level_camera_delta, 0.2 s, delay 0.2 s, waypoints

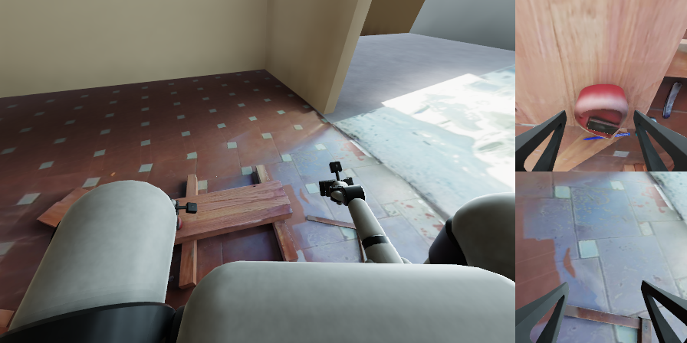R 351 620 514, 15 67 73, 98 -22 0, 89. L -368 713 372, -14 99 0, 28 4 -96, 82. Base. Camera 849, 1 72 69, 100 -1 0

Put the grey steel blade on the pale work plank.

R500500500500500500500 L510480499499500499502 B500500500
